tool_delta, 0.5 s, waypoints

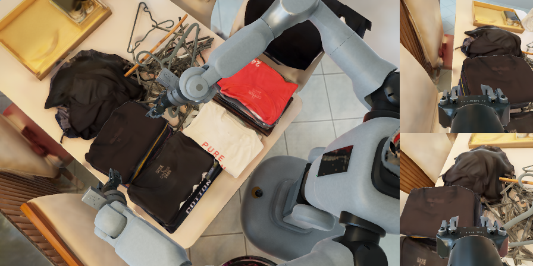R -165 1133 394, -54 84 4, 41 22 89, 55. L -308 1134 156, -33 79 51, 64 -21 74, 55. Camera 1335, 1 97 26, 100 -1 0

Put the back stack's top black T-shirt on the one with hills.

R507501550502500498496 L500500547502500497496
